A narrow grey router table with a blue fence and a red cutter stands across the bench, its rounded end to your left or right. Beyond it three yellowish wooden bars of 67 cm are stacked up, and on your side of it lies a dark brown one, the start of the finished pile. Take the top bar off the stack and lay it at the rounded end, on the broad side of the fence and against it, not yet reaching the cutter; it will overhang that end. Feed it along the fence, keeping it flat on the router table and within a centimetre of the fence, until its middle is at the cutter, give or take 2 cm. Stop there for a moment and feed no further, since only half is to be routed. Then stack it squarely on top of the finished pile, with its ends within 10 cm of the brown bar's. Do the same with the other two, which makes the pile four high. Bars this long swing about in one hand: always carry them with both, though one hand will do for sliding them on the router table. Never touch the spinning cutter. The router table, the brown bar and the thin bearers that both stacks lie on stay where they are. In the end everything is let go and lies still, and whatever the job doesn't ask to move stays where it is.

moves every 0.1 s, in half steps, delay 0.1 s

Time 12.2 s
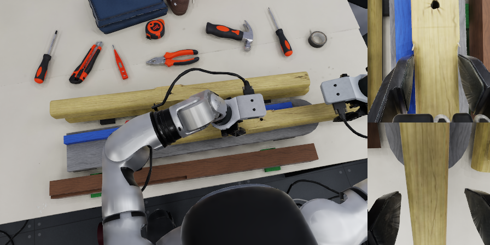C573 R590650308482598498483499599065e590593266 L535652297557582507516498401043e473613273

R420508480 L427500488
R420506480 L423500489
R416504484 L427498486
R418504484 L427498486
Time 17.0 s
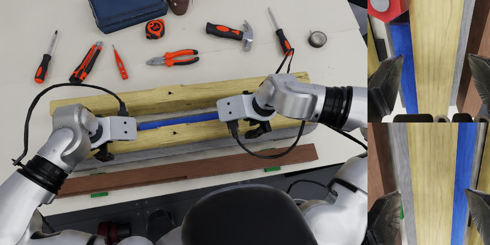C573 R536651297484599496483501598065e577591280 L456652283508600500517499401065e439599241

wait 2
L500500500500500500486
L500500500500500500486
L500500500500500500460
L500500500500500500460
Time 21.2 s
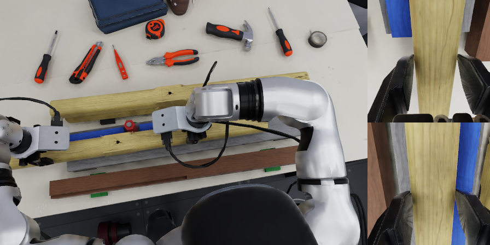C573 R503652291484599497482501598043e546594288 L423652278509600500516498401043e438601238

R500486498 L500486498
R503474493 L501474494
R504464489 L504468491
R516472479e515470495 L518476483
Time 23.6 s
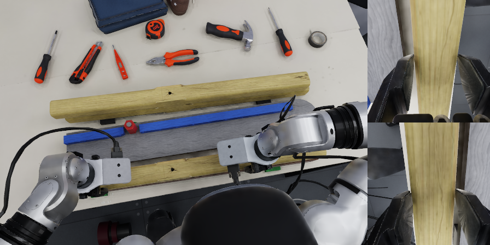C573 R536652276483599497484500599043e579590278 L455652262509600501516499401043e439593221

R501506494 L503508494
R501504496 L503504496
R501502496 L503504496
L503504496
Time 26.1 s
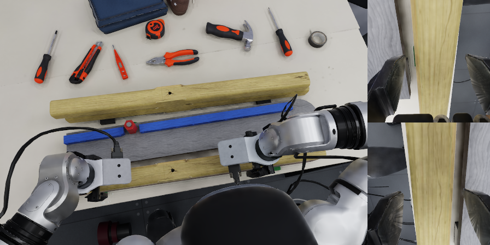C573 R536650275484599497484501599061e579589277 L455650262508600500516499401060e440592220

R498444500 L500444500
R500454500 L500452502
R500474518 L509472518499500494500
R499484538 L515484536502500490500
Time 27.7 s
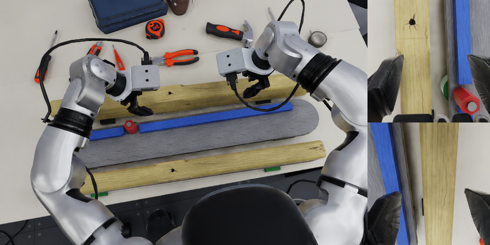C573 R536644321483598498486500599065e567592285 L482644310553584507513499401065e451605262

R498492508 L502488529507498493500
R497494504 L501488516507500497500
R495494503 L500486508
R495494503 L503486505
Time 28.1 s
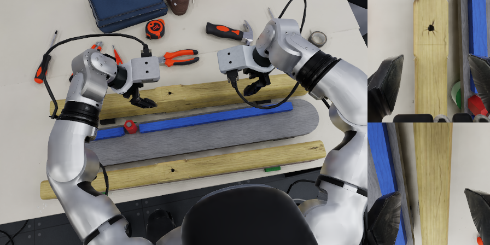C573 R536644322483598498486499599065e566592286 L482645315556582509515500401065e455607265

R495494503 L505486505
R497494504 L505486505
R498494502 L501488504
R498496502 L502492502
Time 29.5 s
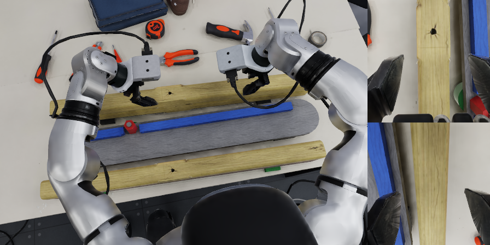C573 R535645323483598499486498599065e566592286 L483644315557582509514501401065e456607265

R500546500494500499500 L498548498494502501500
R504538499 L496542497
R504530501 L496534497
R506520499 L498522498
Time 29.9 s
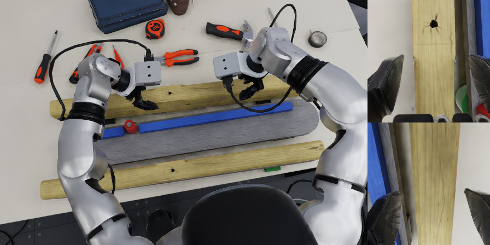C573 R535652323483598496485501599065e564596287 L483651315557582507514499401065e458610267

R504516499 L500516498
R505510497498500500460 L500512498500500502460
R505510497498502500460 L501512496498500502460
R505508497498502500460 L501510494498500502460
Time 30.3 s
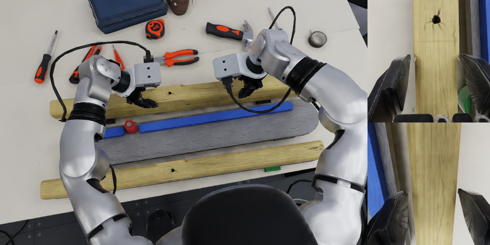C573 R535653323483598497485501599047e564597287 L483652315557582507514499401047e458611267

R505508497498502500460 L499510496498500502460
R505508497498500500460 L499510496498500502460
R505508497498500498460 L499510496498500500460
R505504497 L499504496
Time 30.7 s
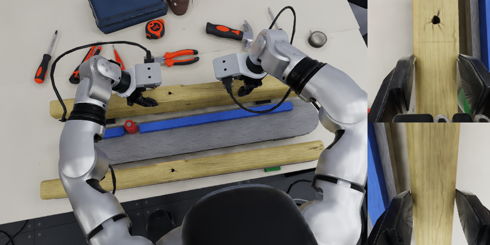C573 R535653323483598497485500599043e564597287 L483652315557582508514499401043e458611267

R505500497 L499500496
R505482497 L499484496
R505464497 L498466498
R502442498 L498444500e496458499
R499426504 L495426503e496450499
R500428502 L496428501
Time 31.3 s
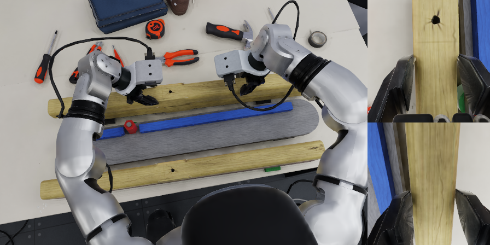C573 R535646322483599496485502599043e564593286 L483645315556583506513499401043e457607267

R502438500 L496438501
R503454505 L498454502
R501466504 L497468504
R503480505 L497480504
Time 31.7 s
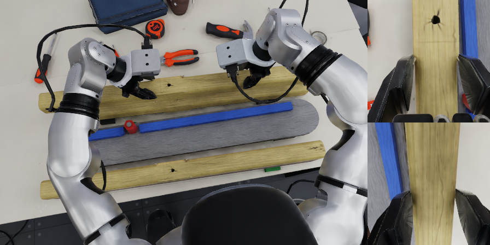C573 R535639322484598495485503599043e564590286 L483639315556583505513497401043e457602267

R501484506 L497484504
R501486506 L497486506
R501486506 L497486506
R501486506 L497486506
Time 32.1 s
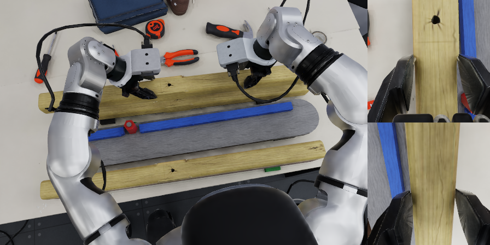C573 R535638322484598494485503599043e564590286 L483638314556582505513497401043e457602267

R501488506 L497488504
R503492505 L498492502
R501494504 L498494502
R502498502 L498496502
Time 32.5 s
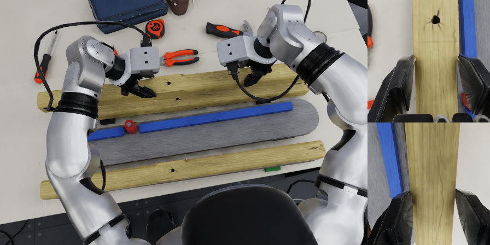C573 R535637322484599496485502599043e564589285 L483637315557582506514498401043e457601266

L498496502
hold
hold
R509500498 L505500497
R513502494 L509500494
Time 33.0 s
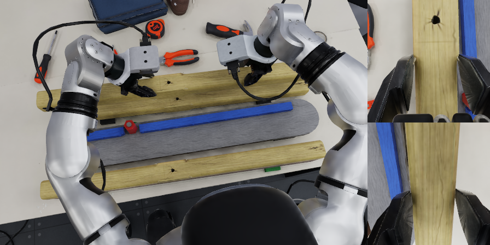C573 R535637323483599496485501599043e565589285 L483636315557582507514499401043e457601266

R538502481 L537500479
R561502467 L560502465
R598502448 L595504443
R618506437 L617506431497498504490
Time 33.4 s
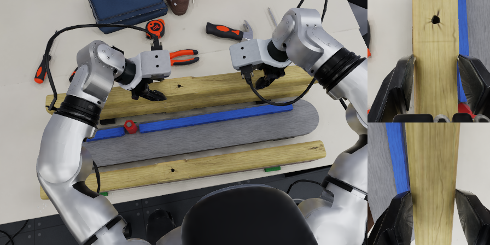C573 R543636319483598497485500599043e572588281 L491636311558581508514500401043e455600265

R628508431498496500490 L631506424495496503490
R633508436 L633508424495496503490
R626510449496494497490 L630508438495496503490
R623508465496494497490 L625506455495496503490
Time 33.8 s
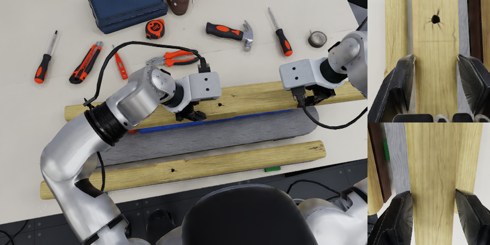C573 R570636307482598497484501599043e588588266 L518636299557582508514500401042e461599268

R617508486 L618506478
R612508499 L613506494
R590522509 L591520505500496500490
R571536510 L571532510
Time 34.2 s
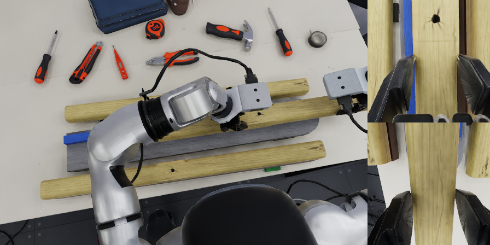C573 R588637306484599496483501598043e592590262 L536637297556583508516499401043e474601273

R544550506 L543546508
R526556505 L525554507
R509552506 L511554504
R503550505 L505550505
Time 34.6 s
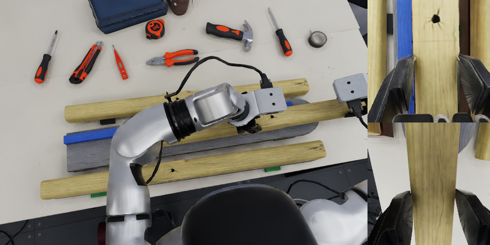C573 R595645307484599495482502598043e590593267 L543645297556582508517498402043e481605274

R500536510 L502536511
R499526514 L499526514
R500514512 L500516510
R501510506 L503512505
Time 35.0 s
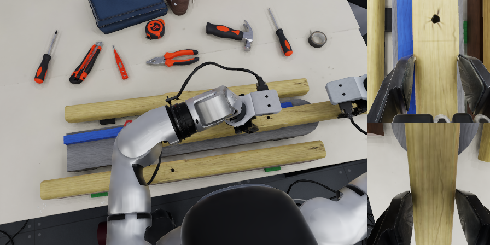C573 R595651308484599494482503598043e589597270 L543650299557582507517496402043e482608274

R499510506 L501514504
R499514506 L501516504
R497512506 L499516504
R497510506 L499514504
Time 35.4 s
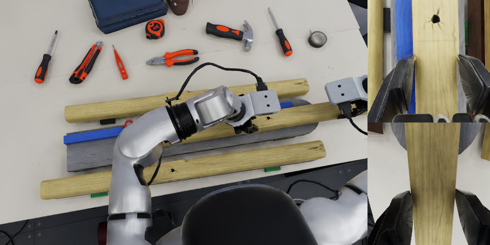C573 R596652308484599494482503598043e588597271 L544651299557582506517496401043e482609274

R497508506 L500512502
R497508506 L500512502
R497508506 L500512502
R497508506 L499512504
R497508506 L499512504
R495508505 L500512502
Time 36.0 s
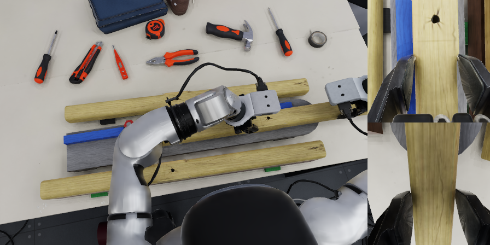C573 R596652308484599494482503598043e588598271 L544651299557582506516496401043e482609274

R495508505 L500512502
R495508505 L500512502
R495508505 L500512502
R495508505 L500512502
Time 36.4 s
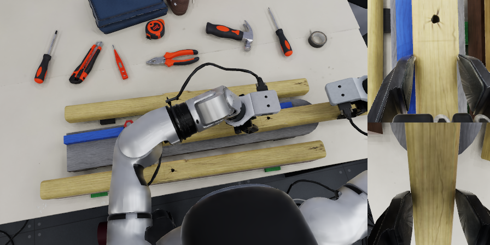C573 R596652308484599494482503598043e589598270 L544651299557582507516497401043e482609274

R495508505 L500512502
R495508505 L500512502
R495508505 L500512502
R495508505504500503523 L500506502
R495508505504500503523 L500502502
R491504504502502502520 L496500499
R491502494 L492500498
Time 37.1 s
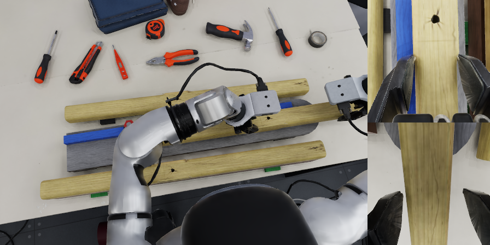C573 R595653309484599497482500598063e589597270 L544651299557582507516497401043e481609274

R477494491 L480500496
R467488490 L468500496
R450490486 L453500493
R436498485 L441500490
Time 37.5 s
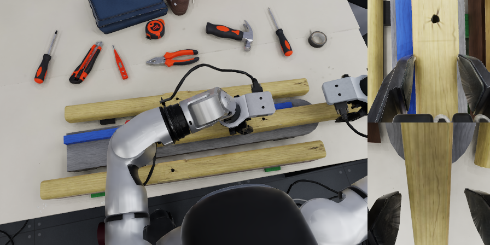C573 R592651308483599497483500599065e590594268 L540651298556582507516498401043e477609274

R422502483 L431500487
R416504484 L427500486
R416502484 L423500487
R413500485 L425500485
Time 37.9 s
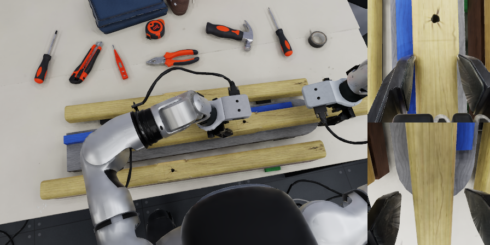C573 R578651305483599495483502599065e591591265 L525651296557582507516497401042e464609270

R413500485 L425500487
R413498487 L425500489
R411498487 L429500486
R409496484 L429500486
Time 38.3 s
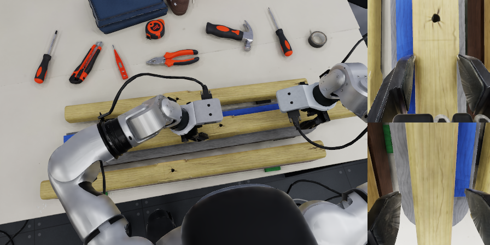C573 R566651303485599496483502599065e590590266 L512651294556582507517497402043e454608264

R410496482 L429500488
R412496483 L427500490
R414496483 L429500488
R412496481 L427498488
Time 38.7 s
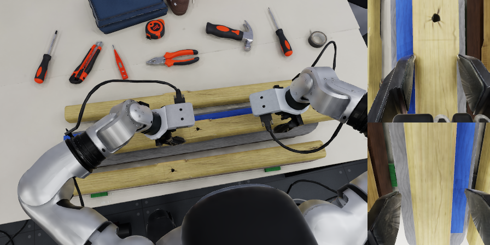C573 R552651301485599496483501599065e585589272 L498651291556582507517497402043e445606255

R418496482 L433500489
R424496483 L439498490e479504459
R443494487e470510527 L458500494e487508473
R457492490e480510519 L472498497
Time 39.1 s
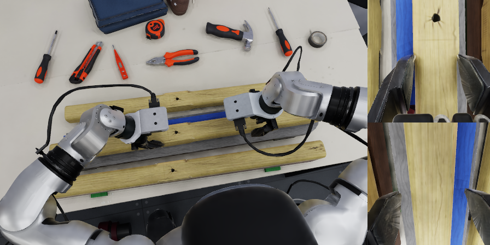C573 R538651298485599496483502598065e578590279 L485652289556582508517497401043e440605246

R473494493 L488498500502502500523
R479494494 L496498501502502498523
R487496493 L502494500500502498520
R487498491 L507494495
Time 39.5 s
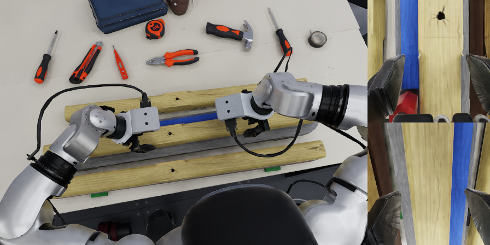C573 R536651298485599497484501599065e576591280 L482651289556583509518499402063e440605245

R487498491 L507476495
R485498491 L507460495
R487498491 L507452493498502502500
R487498491 L508454489495502503500
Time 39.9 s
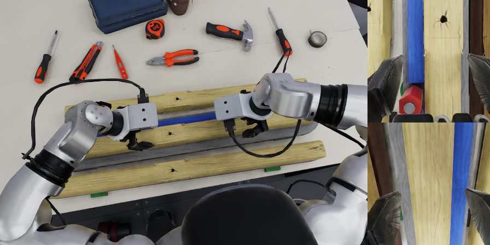C573 R535651298485599497484501599065e576591281 L482646291554583511518501402065e440603244

R489498492 L494472487492502509500
R489498492 L477488483491502513500
R491498492 L447502479492502519500
R491498492 L423506477491502523500
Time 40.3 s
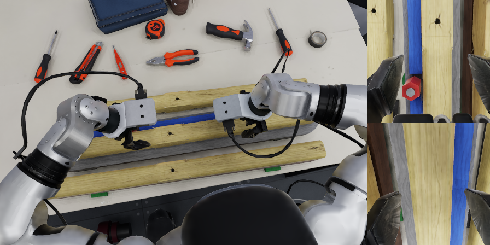C573 R534651298485599497484501599065e575591281 L479640289549587509518500402065e440600243

R493498495 L413508475491504523500
R496498497 L413508477491504523500
L427508480494504521500
L443510481492504521500
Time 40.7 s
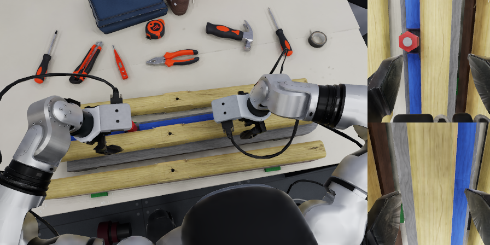C573 R534650297484599496483501599065e575591281 L463640286536593507518500402065e439598239

L466516485493504517500
L482524490493502513500
L495538493495502507500
L501552494495502503500
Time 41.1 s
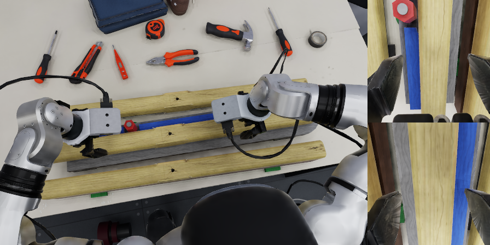C573 R534650297484599496483502599065e575591281 L456642284527596505518500402065e438597237

L505556495
L509552496
L509536496
L509524496
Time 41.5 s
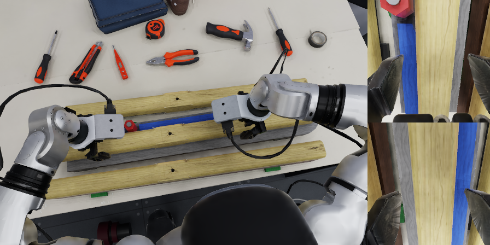C573 R534650297484599496483502598065e575591281 L456650284525597505519500402065e438599237

L509514496
L509512496496504499500
L509510496494504499500
L509510496494504499500
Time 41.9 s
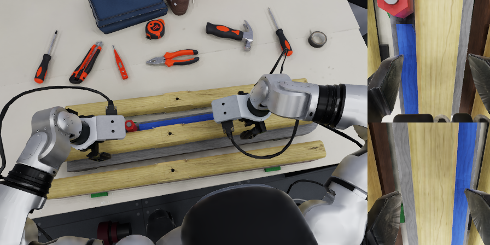C573 R534650297484599496483502599065e575591281 L456651284525597505518500402065e438600238

L507508495
L507506495
L505506495
L503504496
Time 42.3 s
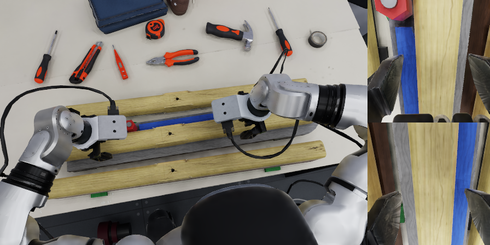C573 R534650297484599496483502599065e575591281 L457652284525597504517499401065e438600238

L502502498
hold
hold
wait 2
L500500500500500500486
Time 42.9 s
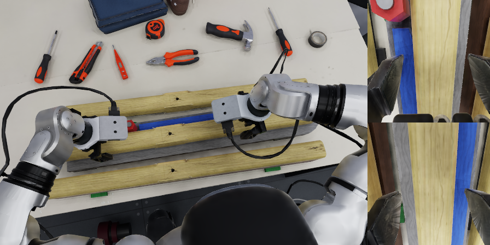C573 R534650297484599496483502599065e575591281 L457652284526597503517498401065e438600238

L500500502502500500486
L500500502502500500460
L500500500500500500460
L500500500500500500460
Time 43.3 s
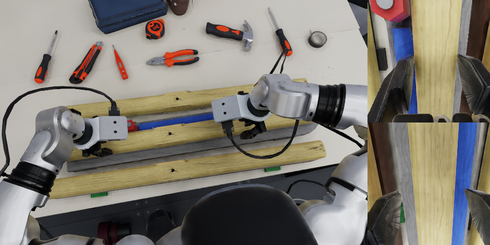C573 R534650297484599496483502599065e575591281 L457652284526597503517498401042e438600238

L500500500500500500460
L500500500500500500460
R496500499 L498498502
R494500499 L494498501
R478500496 L480498498
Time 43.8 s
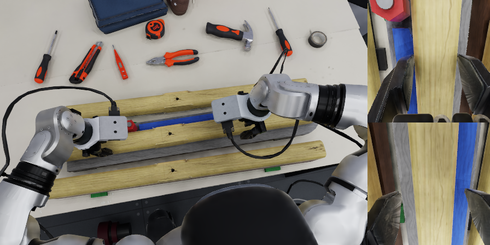C573 R533650297484599496483502598065e575591281 L457652284526597503517498401043e438600238

R465500493 L464498495
R447500490 L442498493
R438498492 L429498490
R431498489 L421498489
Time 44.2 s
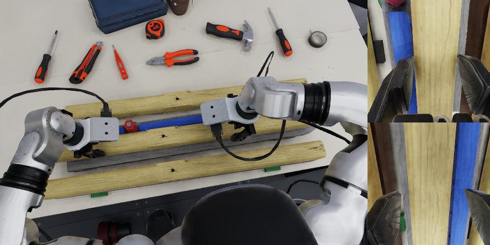C573 R526651295484599495481502598065e569592284 L451652282527596501515497401043e438600237

R431496491 L417498488
R431496491 L415498486
R429496490 L415498486
R436498494 L423498487
